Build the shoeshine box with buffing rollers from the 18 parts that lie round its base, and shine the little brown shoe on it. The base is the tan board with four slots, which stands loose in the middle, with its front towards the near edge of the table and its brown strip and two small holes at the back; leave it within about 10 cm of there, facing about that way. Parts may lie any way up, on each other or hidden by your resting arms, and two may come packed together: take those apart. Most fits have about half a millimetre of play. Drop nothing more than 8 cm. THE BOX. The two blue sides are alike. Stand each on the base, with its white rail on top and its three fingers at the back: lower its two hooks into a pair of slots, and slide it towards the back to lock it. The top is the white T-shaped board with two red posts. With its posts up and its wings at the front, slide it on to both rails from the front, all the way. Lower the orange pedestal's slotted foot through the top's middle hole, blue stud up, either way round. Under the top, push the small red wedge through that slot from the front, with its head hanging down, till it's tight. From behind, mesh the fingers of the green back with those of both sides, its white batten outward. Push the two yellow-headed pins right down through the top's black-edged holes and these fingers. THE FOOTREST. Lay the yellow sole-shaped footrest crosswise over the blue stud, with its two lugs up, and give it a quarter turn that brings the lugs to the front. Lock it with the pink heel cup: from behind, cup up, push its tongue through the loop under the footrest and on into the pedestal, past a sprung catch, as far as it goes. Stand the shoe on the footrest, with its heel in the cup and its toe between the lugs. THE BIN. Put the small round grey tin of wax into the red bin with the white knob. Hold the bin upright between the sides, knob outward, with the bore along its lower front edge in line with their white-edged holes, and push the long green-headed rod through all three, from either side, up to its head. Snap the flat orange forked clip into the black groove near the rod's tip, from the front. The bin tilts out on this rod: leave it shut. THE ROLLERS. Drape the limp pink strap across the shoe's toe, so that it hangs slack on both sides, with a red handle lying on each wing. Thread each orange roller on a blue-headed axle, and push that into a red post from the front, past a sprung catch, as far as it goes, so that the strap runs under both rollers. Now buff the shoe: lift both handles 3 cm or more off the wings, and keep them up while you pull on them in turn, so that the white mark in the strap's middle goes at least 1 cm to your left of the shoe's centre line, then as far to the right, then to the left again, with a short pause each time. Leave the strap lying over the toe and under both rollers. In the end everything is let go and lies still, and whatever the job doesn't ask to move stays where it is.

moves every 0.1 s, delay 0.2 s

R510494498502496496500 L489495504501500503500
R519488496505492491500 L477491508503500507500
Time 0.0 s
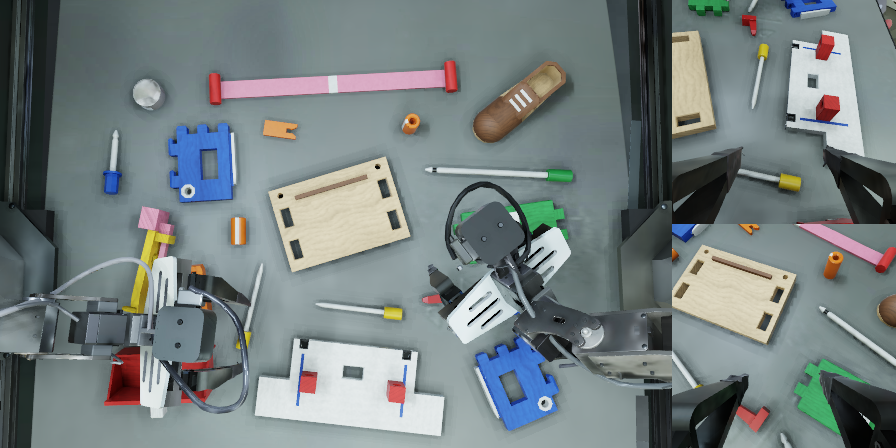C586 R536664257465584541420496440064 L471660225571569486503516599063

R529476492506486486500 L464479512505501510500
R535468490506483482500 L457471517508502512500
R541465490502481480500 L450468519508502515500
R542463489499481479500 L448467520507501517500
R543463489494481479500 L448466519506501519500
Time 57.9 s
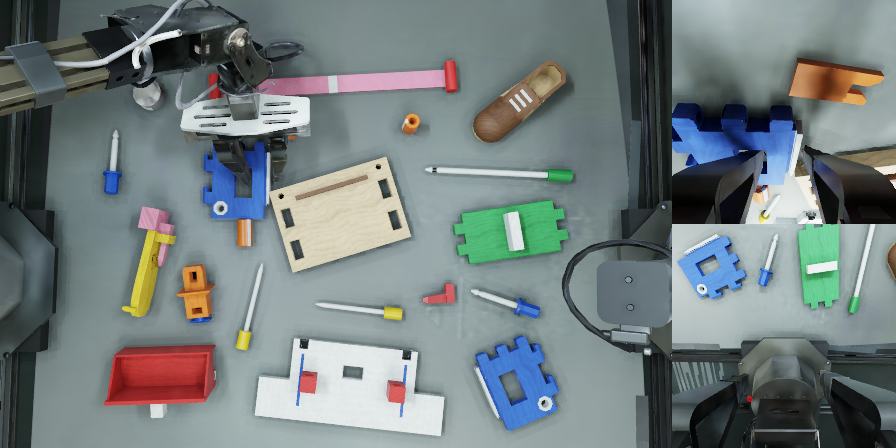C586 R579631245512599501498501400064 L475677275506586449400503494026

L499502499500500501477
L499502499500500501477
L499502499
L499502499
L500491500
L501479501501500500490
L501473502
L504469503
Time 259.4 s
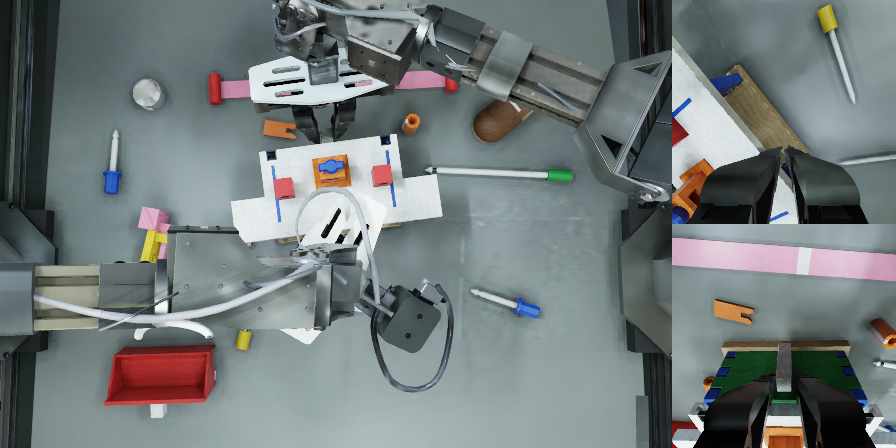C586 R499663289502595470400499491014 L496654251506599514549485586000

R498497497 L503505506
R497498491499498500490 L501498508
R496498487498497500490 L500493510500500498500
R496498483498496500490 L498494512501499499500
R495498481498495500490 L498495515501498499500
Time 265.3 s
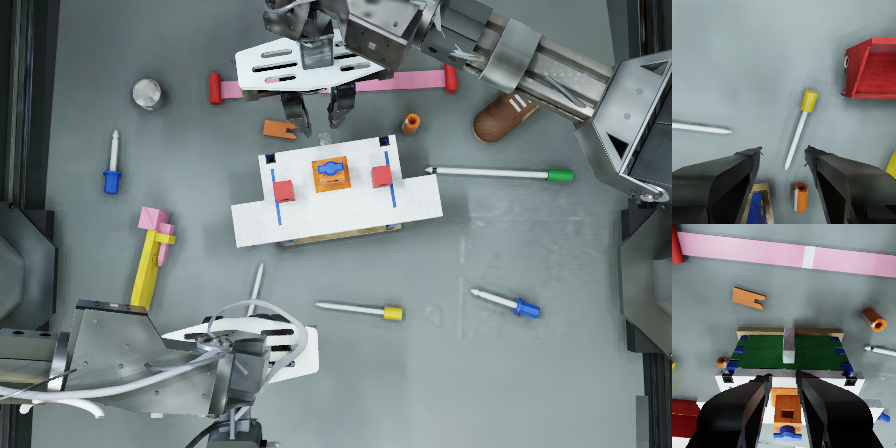C586 R499650289503595469401499488019 L471660227498600499600502494033

R550468480503497496500 L487533490498508502500
R554478477503496495500 L491524495499503502500
R556484476504495494500 L493515498
R557492476505493494500 L496504499500500501500
R558498474505492494500 L498501501
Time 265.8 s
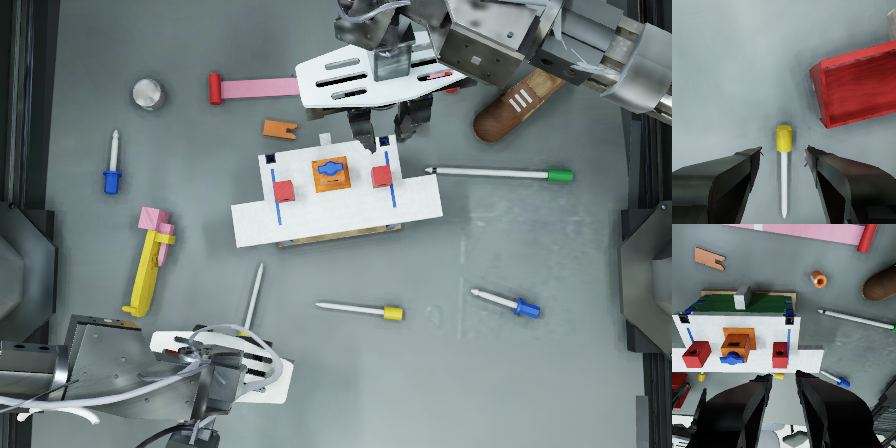C586 R517636280508596472401504484019 L467669223498600496598501478033

R558501474505491494500 L497501501
R559503475506491494500 L498501499
R558505474506489496500
R558506475506488497500 L498502499
R558507474506486498500 L498501499
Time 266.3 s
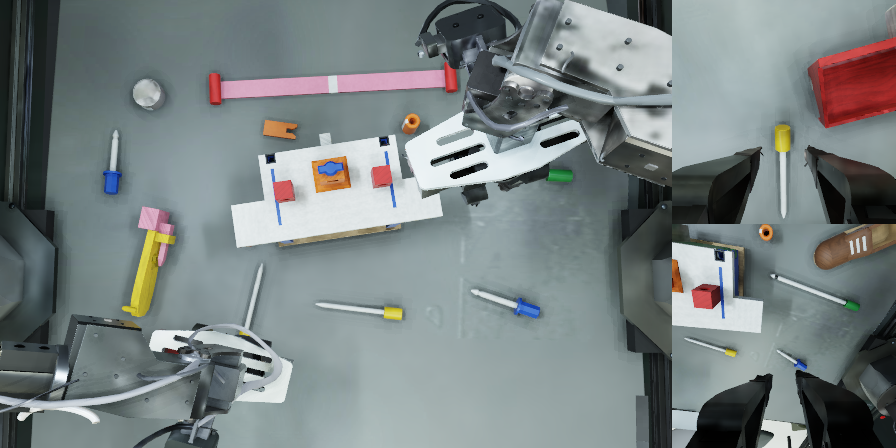C586 R541630267515597481405509471019 L467669223498600497597502478033

R557509475507485499500
R553511476506484500500 L499502499
R551512477506483501500 L498501499
R540512483505485501500
R530511488504487500500
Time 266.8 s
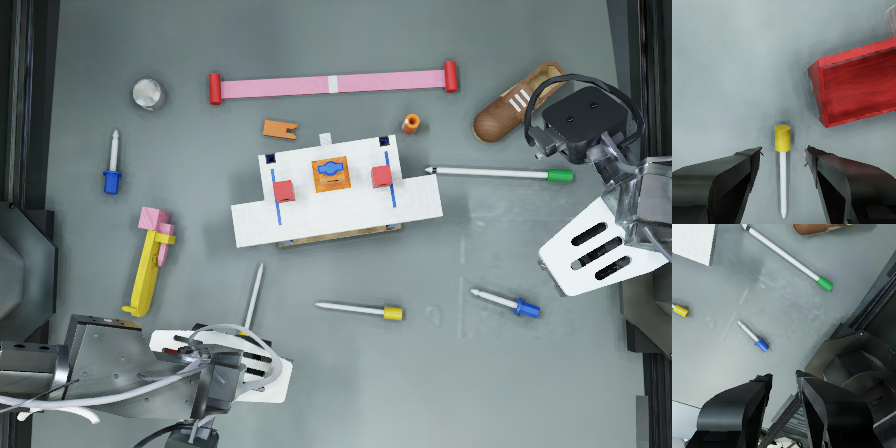C586 R565630254513599493413508451019 L467669223498600497597502478033

R516510497503493498500 L498502499
R507510502502497496500 L498501499
R502509504501500495500
R501508504501501495500 L499501499
R500508504501501495500
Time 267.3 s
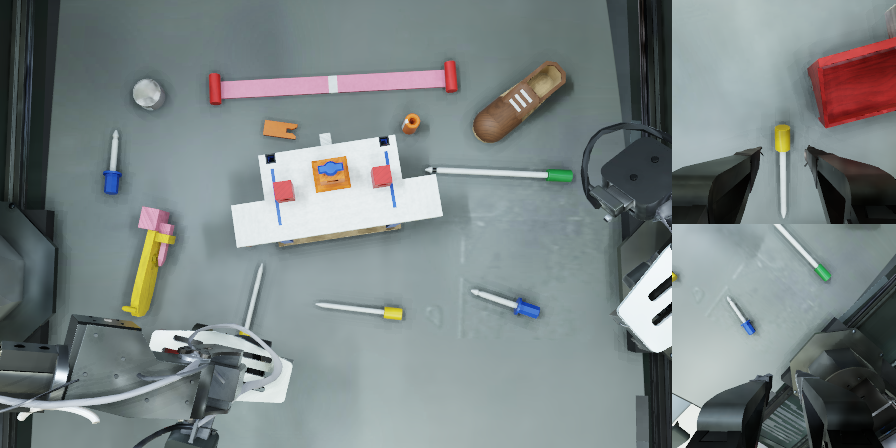C586 R574630249508600498421505440019 L467669223498600497597502478033

R500508504501501495500 L499501499
R500508504501501495500
R500509504501501495500
R500509505501501495500
R500509505501501495500
R500508504501501495500
R500508504501501495500
R499509505501501495500
R500509504501501495500
R500509504501501495500
R500509504501501495500
R499509505501501495500
R499509505501501495500
R500507504501501495500
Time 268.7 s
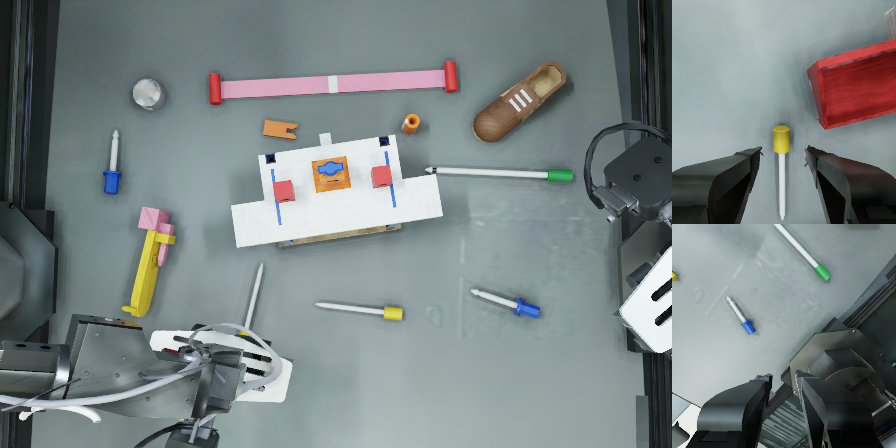C586 R575630249508600498421506440019 L466669223497600496598502478033

R500506504501500496500
R499505504501501496500
R499505503501501496500
R500505504501501496500
R499505503501500497500
R499505504501500497500
R499505504501500497500
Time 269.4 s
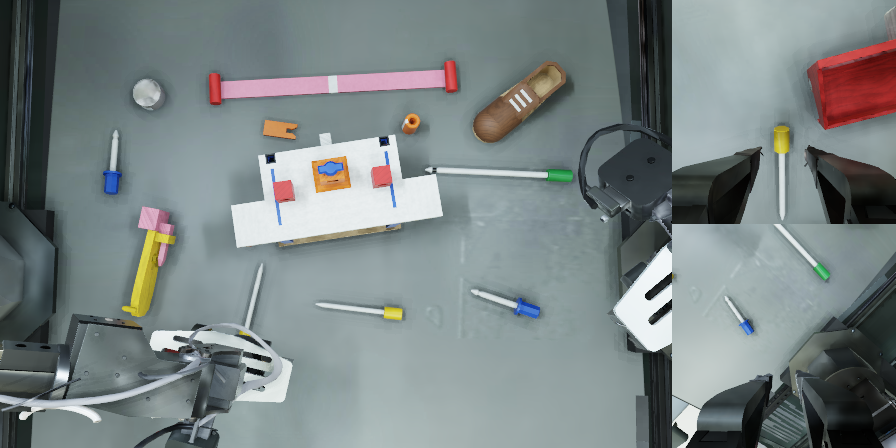C586 R575631249509600498420506440019 L466669223497600496598502478033

R500505504501501497500
R500505504501501497500
R500505504501500496500
R500506504501500496500 L498510500
R500505504501500497500 L496519501
R499505503501501497500 L495523500
R500505503501501497500 L496522499
R500505503501500497500 L496519499
R500505504501500496500 L496518499
R500506504501500496500 L495512499
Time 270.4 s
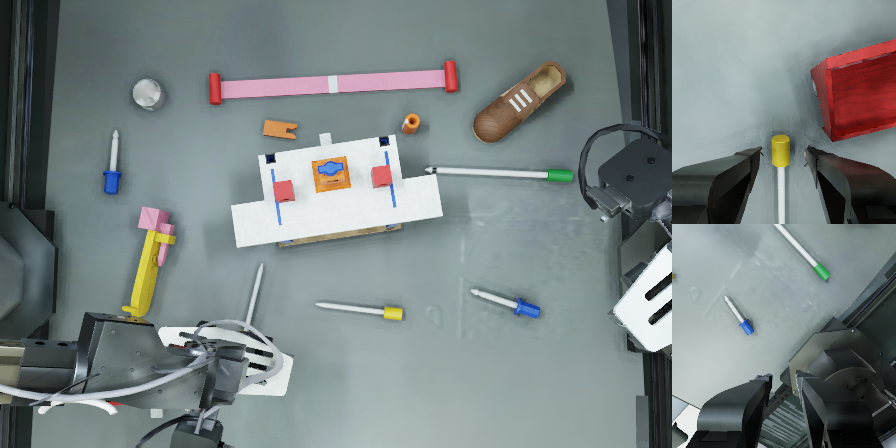C586 R575631249509600498421506440019 L466676223498600497598502478033

R500505504501501497500 L496506499
R500505503501501497500 L497503498
R499505503500500497500 L499502498
R500505503500500497500 L499502498500500500467
R500505504501501496500 L498502499500500500467
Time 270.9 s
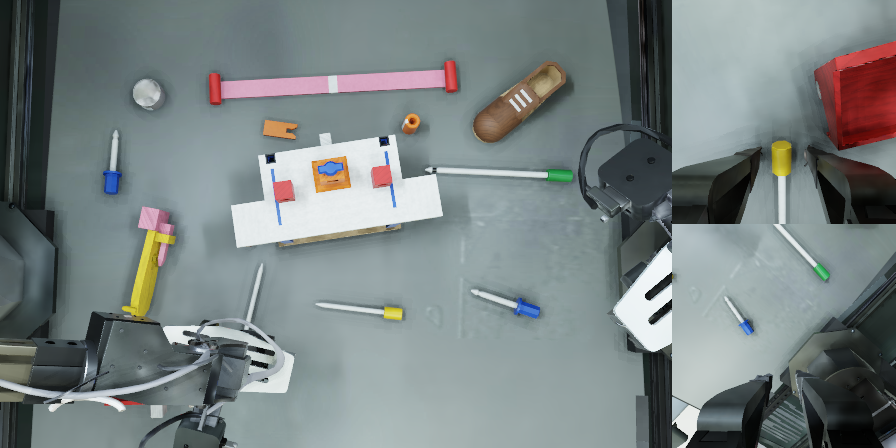C586 R575631249509600499421507440019 L466678223498600496598501478033

R500505504501501496500 L498502499500500501481
R500505503501500497500 L496503499500500501487
R500505503500501497500 L497502499500500501487
R499505504501501497500 L497502499500500501487
R500505504501501496500 L497502499
R500505504501500496500 L497502499
R500505503500501497500 L497487499
R499505503501501497500 L498473499500500500490
R499505504501501497500 L501451499498499495490
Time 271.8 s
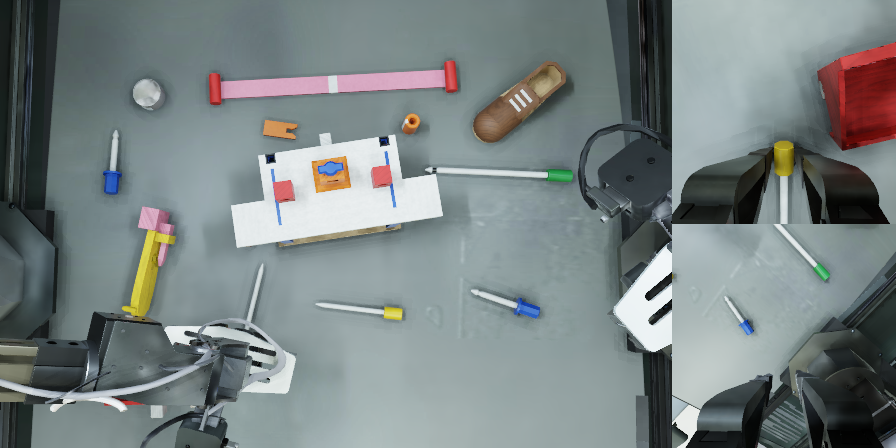C586 R575631249509600498421507440019 L467678223498600496598501478014

R500505504501501497500 L504437501497498490490
R500505504501500497500 L503432502495498485490
R499505503500500497500 L501433502494497483490
R500505504501500496500 L502431501493497480490
R500505504501501497500 L502430501493498479490
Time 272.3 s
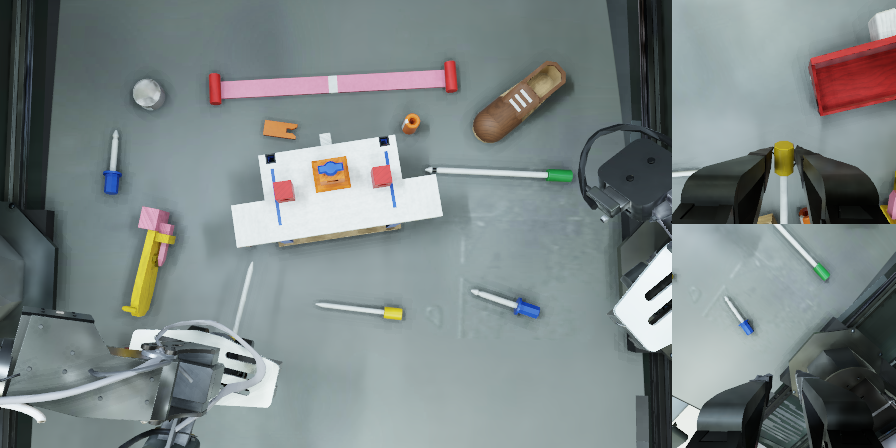C586 R575631249509600498421507440019 L467658224508599493597490479014

R500505504501501497500 L502431502493498480490
R500505503500501497500 L501432505493497481490
R499505504501500497500 L505436516486491485490
R500505504501500496500 L508440527480486490490
R500505503501501497500 L511457543472481497490
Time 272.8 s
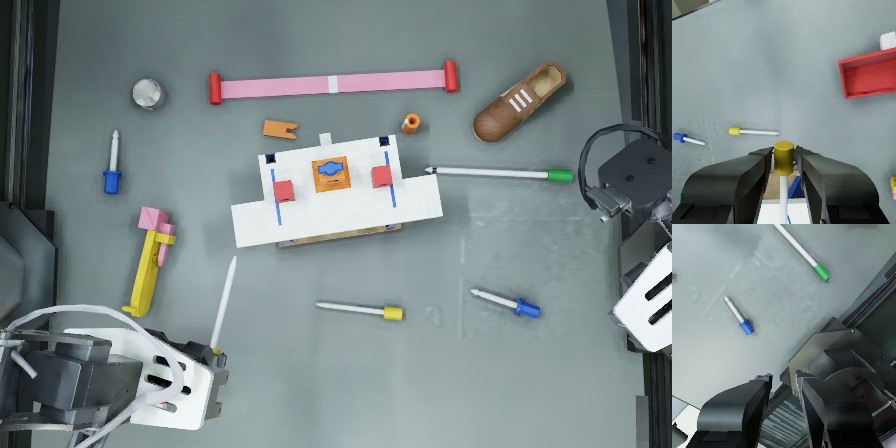C586 R575631249509600499421507440019 L468629225536592483591462486014

R500505504501501497500 L512471551465479501490
R499505504501500497500 L513483554461479501490
R499505503500500497500 L514490553459481500490
R500505504501501496500 L513493548458483495490
R500505504501501497500 L512494546457485492490
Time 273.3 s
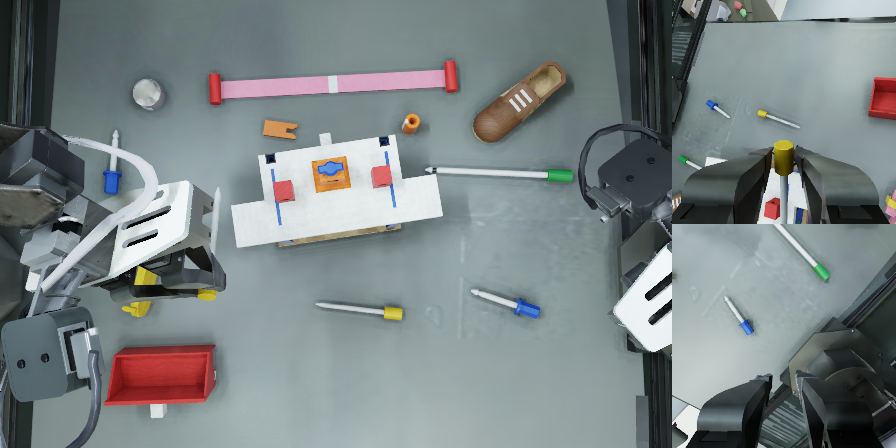C586 R575631249509600499421507440019 L471616245547577457588463530014

R500505503501500497500 L511495545457485488490
R499505504501500497500 L511496545458486485490
R500505504501501496500 L510499544460485483490
R500505504501501497500 L509501545461484482490
R499505504501500497500 L507514533469488488490
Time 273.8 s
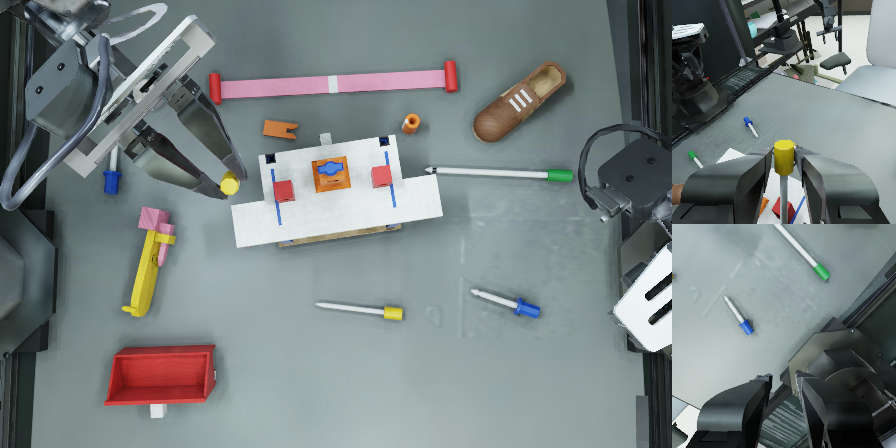C586 R575631249509600499421507440019 L476615266568534435573482566014

R499505503501501497500 L504525522476491494490
R500505503500501496500 L503528509486496498490
R500505503500501497500 L502527502492498499490
R499505504501500497500 L500517499496499500490
R499505504501500497500 L499507498
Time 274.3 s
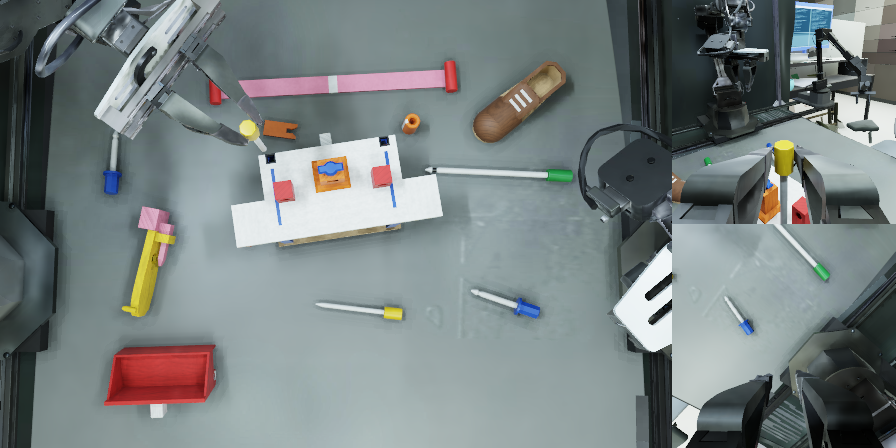C586 R575631249509600498421507440019 L479624277579503439561499579014

R500505504501501497500 L500499498499500499490
R500505504501501497500 L501497497
R500505504501501497500 L501497497
R500505504501500496500 L501497498
R500505504501500496500 L501497498
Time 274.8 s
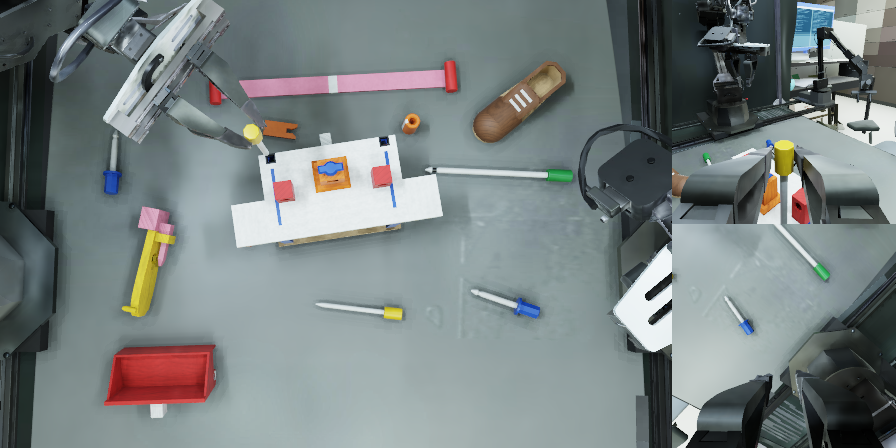C586 R575631249509600498421507440019 L479626277580502440560500580014

R500505503500501497500 L501497496
R499505503 L500497497
R499505504501501497500 L500497497
R500505504501501496500 L501497497
R500505504501501497500 L501498497
R499505504501500497500 L501498497
R499505504501500497500 L500497497
R500505504501501497500 L501497497
R500505503501501497500 L500497497
R499505503500500497500 L501497497
R500505504501500497500 L501498497
R500505504501501496500 L501497497
R500505503501501496500 L501497497
R499505504501500497500 L500498497
R499505504501500497500 L501497497
R500505504501500497500 L501497497
R500505504501501497500 L501497497
R500505503501501497500 L501497497
R500505504501501496500 L501498497
R500505504501500496500 L500497497
R499505504501500497500 L500498497
R499505503501501497500 L500498497
R499505503501501497500 L501503495499502500490
R499505504500501497500 L503507493498503500490
R500505504500500497500 L502506494
R499505504501501497500 L502504496
R500505504501501497500 L500500498
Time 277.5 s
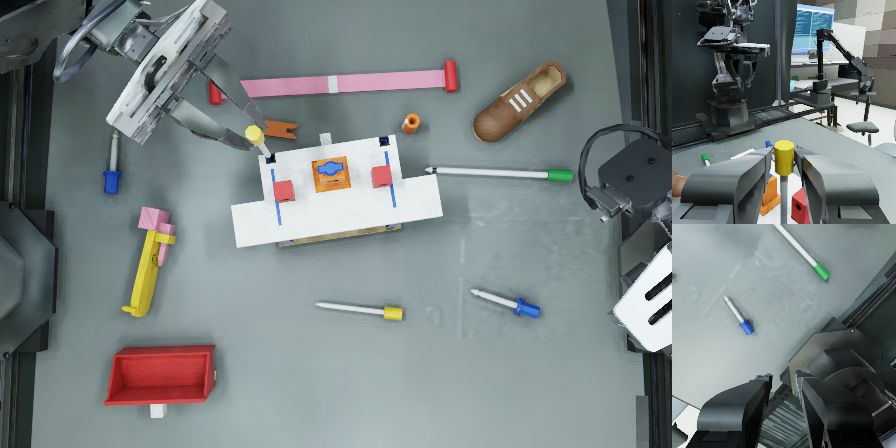C586 R575631249509600499421507440019 L480627276579501439561501579014

R500505503501501497500 L499499501500500500490
R500505504501501496500
R500505504500501497500
R499505504500501497500
R499505503501501497500
R500505503501500496500
R499505504501500497500
R500505504501501497500
R500505504501501496500
R500505504501501497500
R500505504501500497500
R500505504501500497500
R500505504501501496500
R499505504501501497500
R499505504501500497500
R499505504501500497500
R499505504501501497500
R500505504501501497500
R500505504501500497500
R500505504501501497500
R499505504501501497500
R499505503500501497500
R500505504501500496500
R500505504501501497500
R500505504501501497500
R500505504501501497500
R500505504501500496500 L501502501500499499490
R499505503500500497500 L502505503
R499505504501501497500 L502506501
R500505504501501497500 L501509500
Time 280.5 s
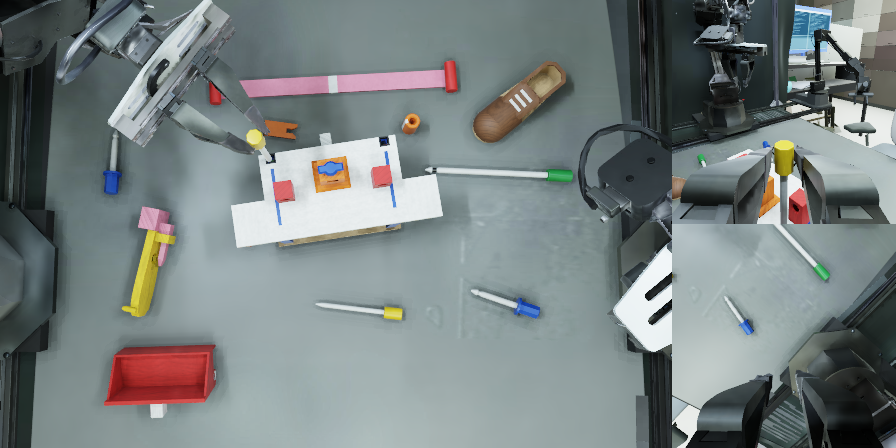C586 R575631249509600498421507440019 L480627276579500439561501579014

R500505503501500497500 L500512500
R499505504501501497500 L500513500
R500505504501501496500 L500513500
R500505504501501496500 L500514499
R500505503500501497500 L500515499
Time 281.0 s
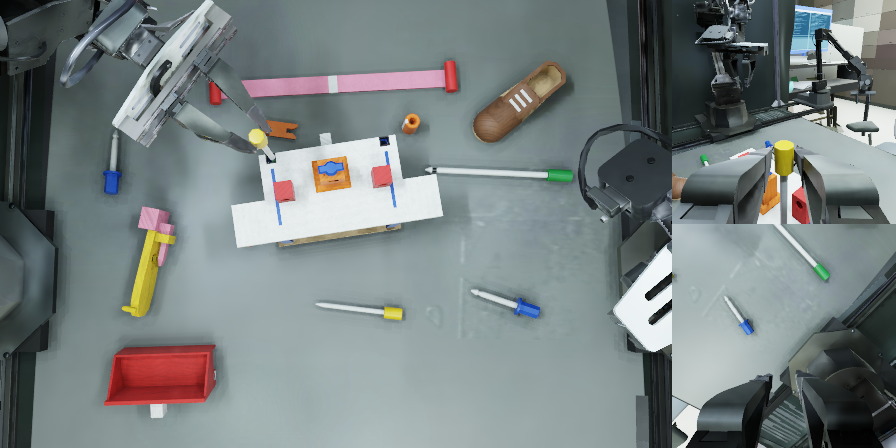C586 R575631249509600498421507440019 L480629276579500439561500579014

R499505504501500497500 L499516499
R499505504501500497500 L500516500
R500505503501501497500 L500516499
R499505504501501497500 L500517498
R500505503500501497500 L500516498
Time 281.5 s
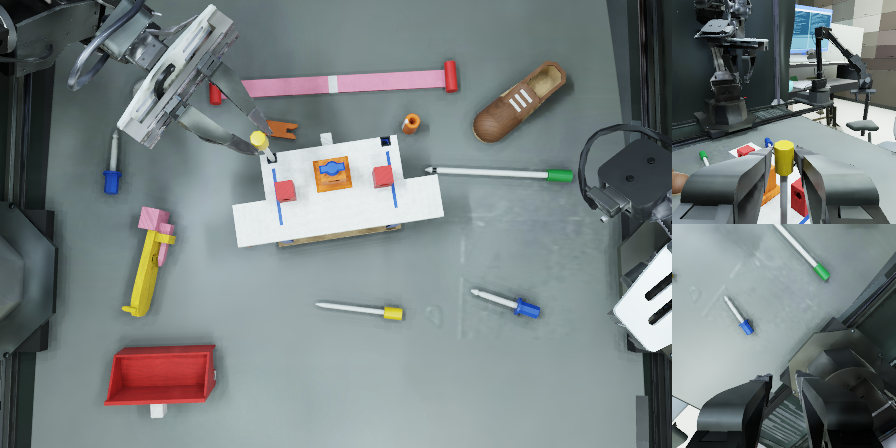C586 R575631249509600498421507440019 L480632276579500439561500579014

R500505503500501497500 L500516498
R500505504501501497500 L500516498
R499505504501501497500 L500516498
R499505504501500497500 L500516499
R500505504501501496500 L500516498
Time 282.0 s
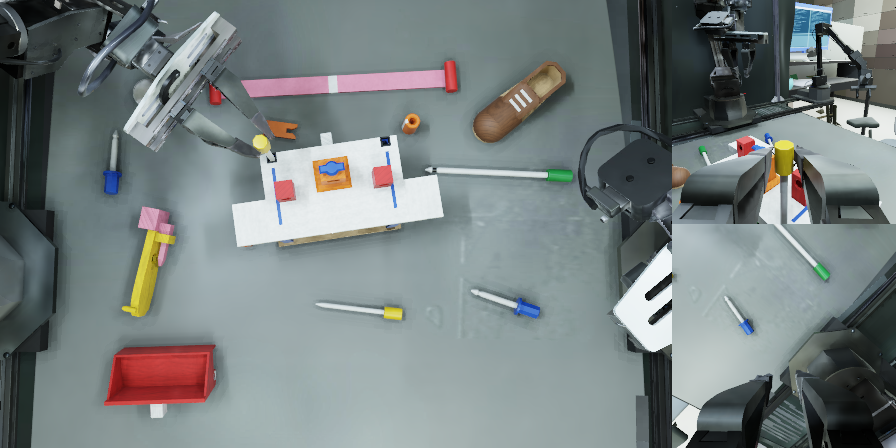C586 R575631249509600498421507440019 L480636276579500439561500579014

R500505504501501496500 L499515498
R500505504501500497500 L500516498
R499505504501500497500 L499516498
R499505504501501497500 L499516498
R500505504501501496500 L499515498
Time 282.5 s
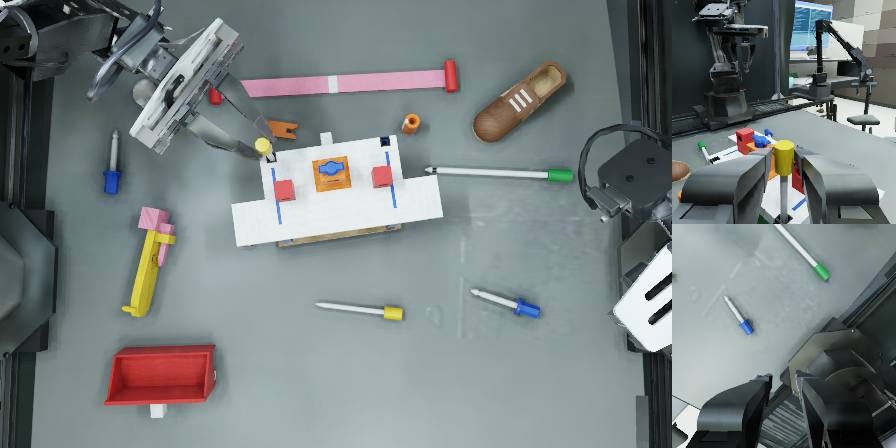C586 R575631249509600498421507440019 L480640277579500439561500579014

R500505504501500496500 L499516497
R499505504501500497500 L499516497
R499505503501501497500 L499516497
R500505503501501497500 L499512498
R500505504500501497500 L500512498
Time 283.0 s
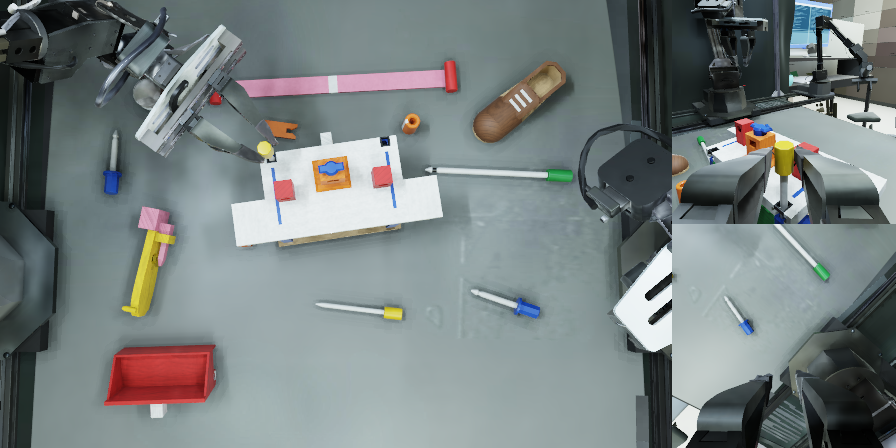C586 R575631249509600499421507440019 L480643276579500439561500579014

R499505504500500497500 L500513499500500501490
R500505504501500496500 L500515499
R500505504501501497500 L500512499
R499505503501501497500 L500512499
R499505504501501497500 L500513499
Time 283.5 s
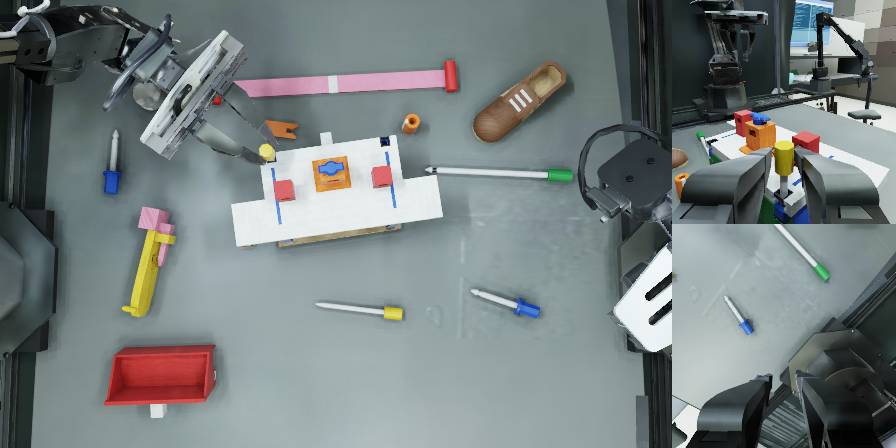C586 R575631249509600499421507439019 L480647276579500439561500579014

R499505504501501497500 L500514499
R500505504501501497500 L500512499
R500505504501501497500 L500510499
R499505503500501497500 L500510498
R500505504501501496500 L500510498501500501490
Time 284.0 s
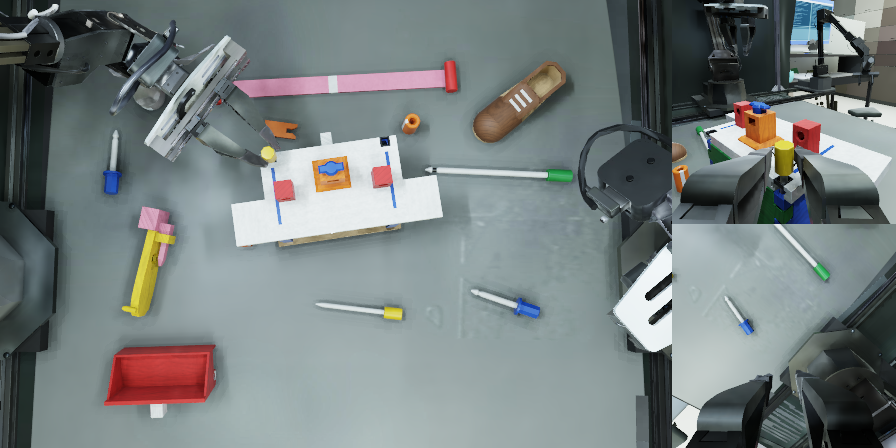C586 R575631249509600499421507439019 L480650277579500439561501579014

R499505503501501496500 L500510499
R500505503501500497500 L500510499
R499505504 L500510499501500502490
R500505504501501497500 L500510499
R500505504501501496500 L500508499
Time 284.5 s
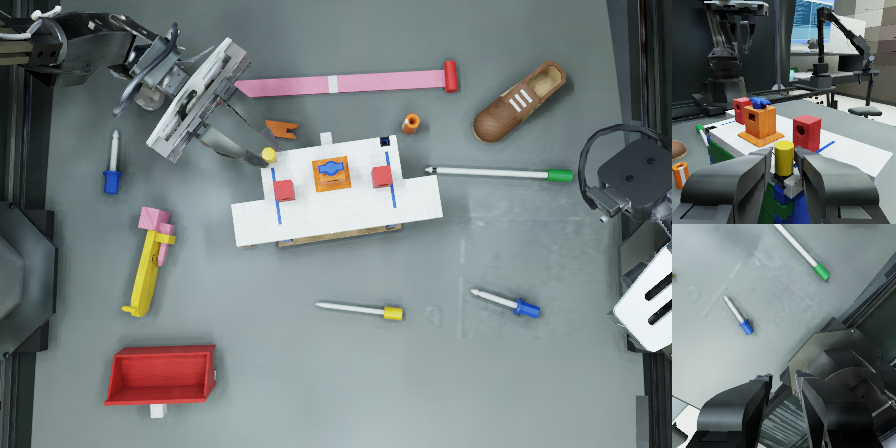C586 R575631249509600498421507440019 L480651277579500439561501579014

R500505503500500497500 L500505499501500501490
R499505503500500497500 L500502500502500500490
R499505504501501497500 L500500499
R500505504501501496500 L500499499501501499490
R500505504501500497500 L500497499
R499505504501501497500 L499500498
R499505504501501497500 L499502498499500500490
R500505504501501497500 L499502498
R500505504501501497500 L499502498
R500505504501501497500 L499501498
R500505504501501496500 L499501498
R500505504501501496500 L499501498
R500504503 L499502498
R499504502 L499502498
R499503502 L499502498
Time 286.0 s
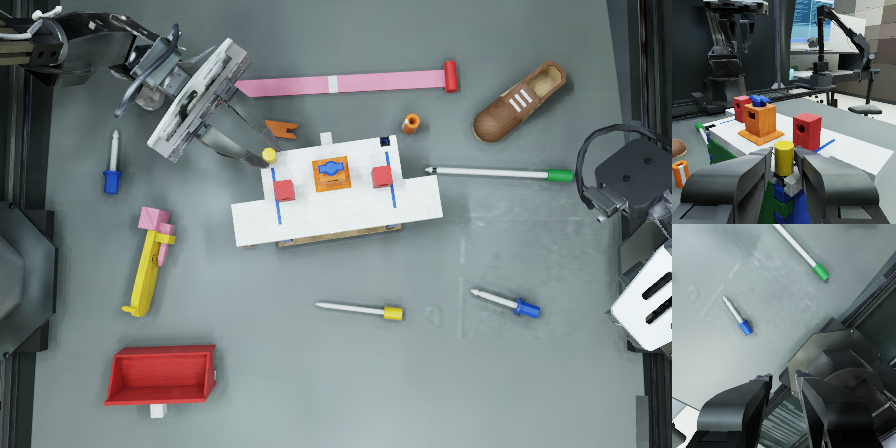C586 R575631249510599499421507439019 L480651277579501439561501579014

R499502502 L499502498
R500501502 L499502498
R500502502 L499502498
R500501502 L499501498
R500501502 L499502498
R500501502 L499502498
R500501502 L499502498
R499501502 L499501498
R500501502 L499502498
R499501502 L499502498
R500501502 L499501498
R499501502 L499502498
R500501502 L499502498
R500501502 L499502498
R499501502 L499502498
R499501502 L499502498
R499501502 L499502498
R488506498500494502515 L499500498
R476510495501487504515 L499499498
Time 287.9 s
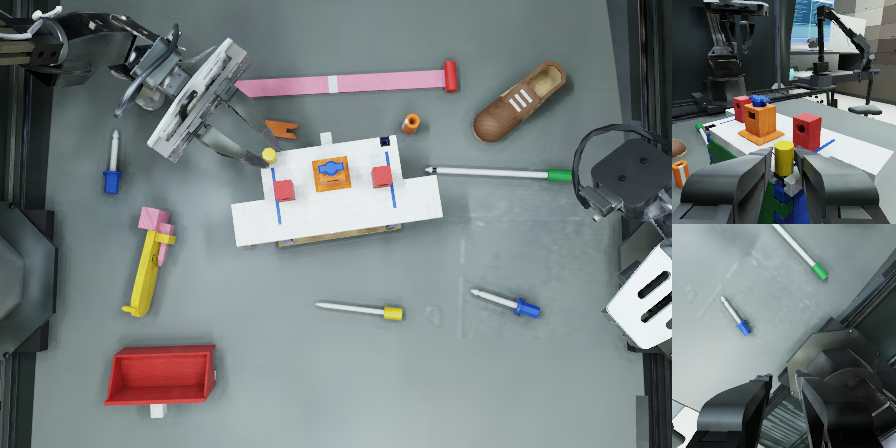C586 R575632249512599499421509440019 L480651277579501439561501579014

R460520490501480506509 L499499499
R448526485501476507500 L499499498
R440529484502475508500 L499499498499501500514
R438530483502475509500 L499499498499501500512
R437530483502476511500 L499499498499501500510
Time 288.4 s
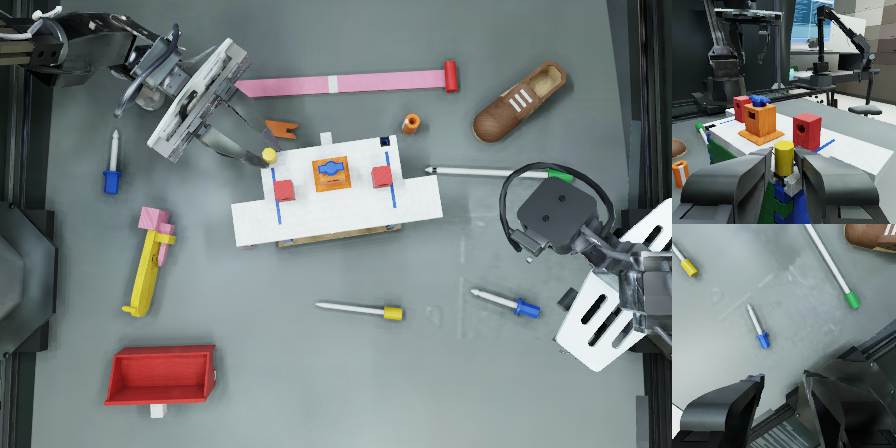C586 R560640246506600502436505423034 L480651277579501439561501579015

R437530483501477512500
R436529483501478513500 L490500507
R436528483502479513500 L480500515
R442529485502482513500 L468498522500501501500
R448532486501484512500 L461497524499501503500
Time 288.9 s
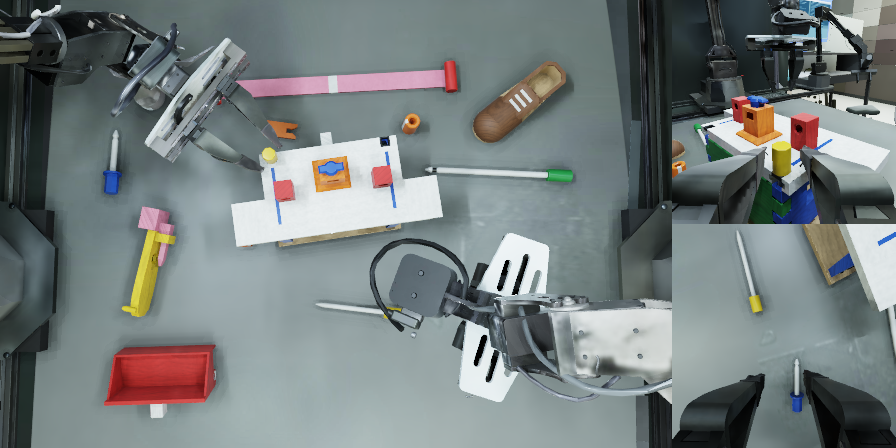C586 R533654239491599503467500406034 L479651277579500438562500579025

R466532493500490508500 L459492501498511515500
R482529499500496504500 L460486478498521526500
R492517501 L462483464503525533500
R497507501 L463483462508524536500
R499500500 L463485462514522537500
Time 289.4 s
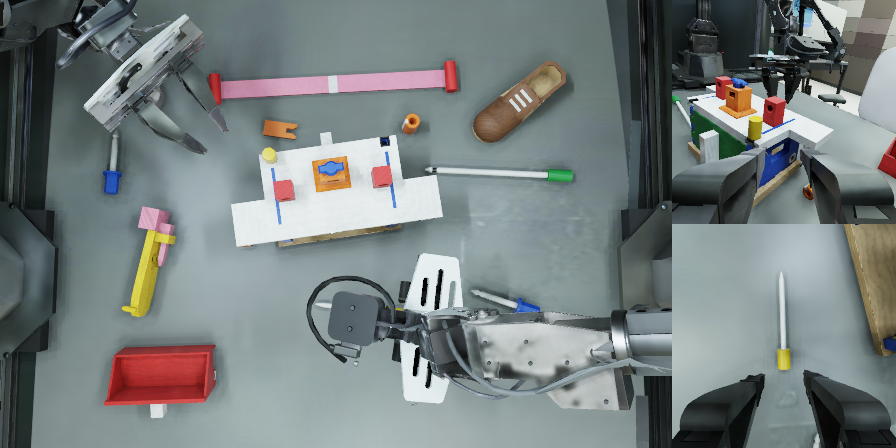C586 R517669235480598502483498402034 L462648279568514428570518569025

R499497498 L463486465518520537500
R500497498 L464487467523517535500
R499497498 L465487469527514533500
R499497499 L465488470531513530500
R499497499 L464489470533512528500
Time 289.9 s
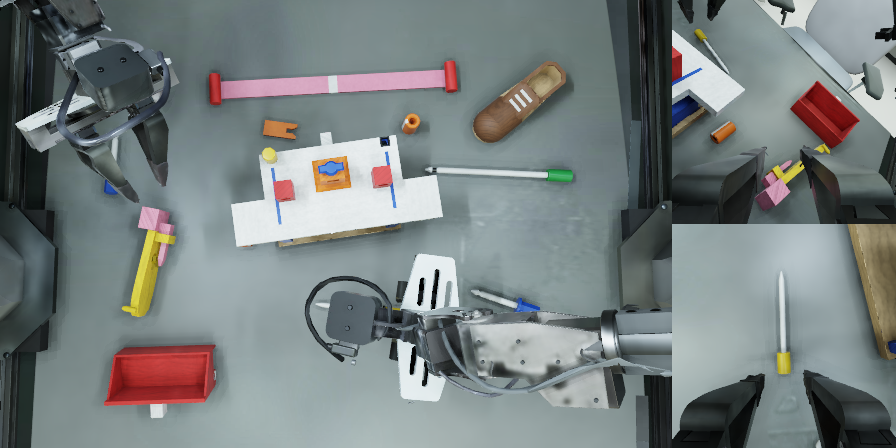C586 R517670235480598502483499402034 L445641265524559423569546557025

R499497498 L462489470537512523500
R499496498 L462489470540513518500
R499497498 L466489474539514509500
R499497499 L470490477537516503500
R499497499 L477494484527514498500
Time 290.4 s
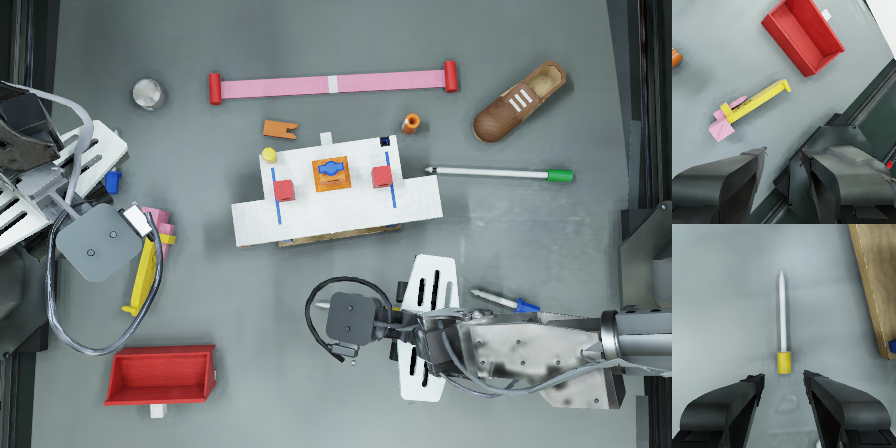C586 R517670235480598502483499402034 L430634251487593465563535569025

R499497499 L485496489520512496500
R499497499 L493500498511506498500
R498497499 L498502501505503500500
R499497499 L500502502
R499497499 L501500500500500500500
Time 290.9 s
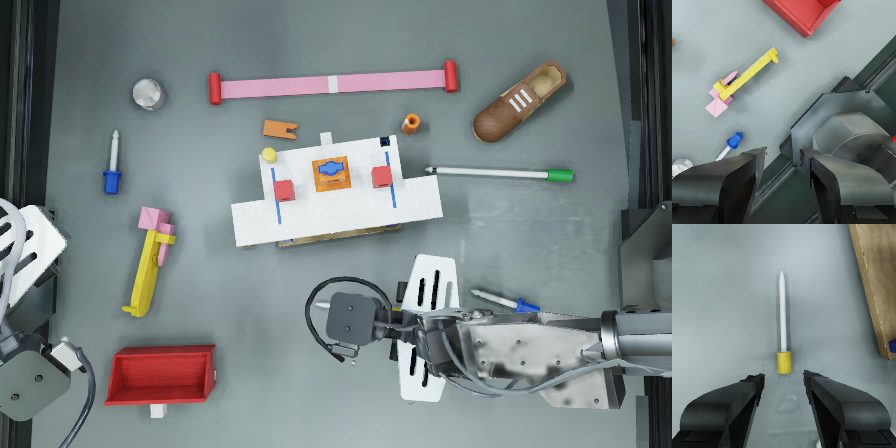C586 R517670235480598502483499402034 L422630245487599499576510564025

R499497499 L502500500
R499497499 L502501500
R499497499 L502502502
R499497500 L502502502
R499497499 L502502502
